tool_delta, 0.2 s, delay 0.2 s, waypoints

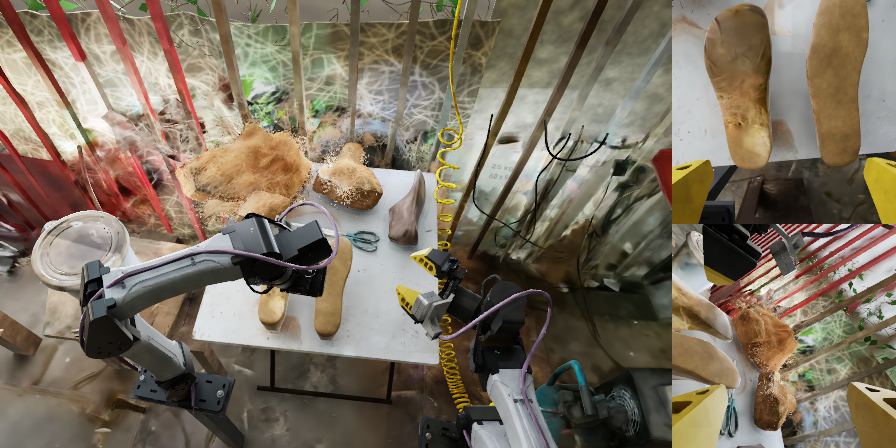R 137 766 411, -82 0 57, 28 -87 41, 73. L -91 817 431, 7 93 36, 98 -1 -17, 91. Camera 1028, 0 82 57, 100 0 0

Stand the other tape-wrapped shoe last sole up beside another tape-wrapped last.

R501499500501501501499 L500483489501503503501
